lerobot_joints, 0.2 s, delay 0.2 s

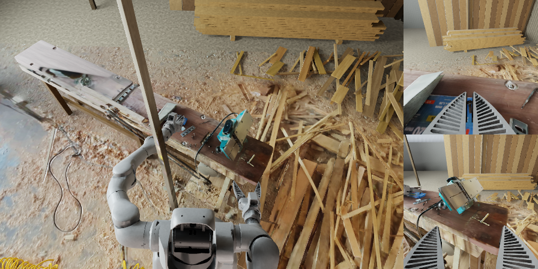R joints -128 4 7 -163 5 -18 5, 332 -262 152, 92 -2 -39, -2 -100 0, 119. L joints -9 31 81 -55 -76 6 8, 841 118 47, 84 -28 -47, -32 -95 0, 10. Camera -161 -19 1346, 55 0 -83, 2 -100 2
{"right_j1.pos": -128.2, "right_j2.pos": 3.9, "right_j3.pos": 7.4, "right_j4.pos": -162.9, "right_j5.pos": 4.5, "right_j6.pos": -17.5, "right_j7.pos": 5.4, "right_grip.pos": 99, "left_j1.pos": -8.6, "left_j2.pos": 30.6, "left_j3.pos": 81.4, "left_j4.pos": -55.5, "left_j5.pos": -75.8, "left_j6.pos": 6.3, "left_j7.pos": 7.6, "left_grip.pos": 8}

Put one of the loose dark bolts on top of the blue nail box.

{"right_j1.pos": -128.2, "right_j2.pos": 3.9, "right_j3.pos": 7.4, "right_j4.pos": -162.9, "right_j5.pos": 4.5, "right_j6.pos": -17.5, "right_j7.pos": 5.4, "right_grip.pos": 99, "left_j1.pos": -8.6, "left_j2.pos": 30.6, "left_j3.pos": 81.4, "left_j4.pos": -55.5, "left_j5.pos": -75.7, "left_j6.pos": 6.2, "left_j7.pos": 7.6, "left_grip.pos": 17}
